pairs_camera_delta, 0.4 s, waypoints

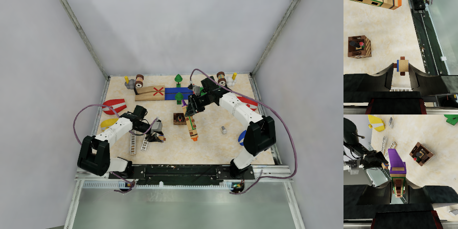R 91 -6 894, -72 28 63, 64 -10 77, 31. L -61 133 919, 87 39 30, -18 82 -55, 43. Camera 972, -4 -49 -87

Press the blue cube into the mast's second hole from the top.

R: position x=+3 y=+3 z=-19 rotation rx=+15.4 ry=-5.7 rz=-3.8 grip=-31 | L: position x=+15 y=-44 z=-67 rotation rx=-13.1 ry=-2.8 rz=-3.0 grip=-43
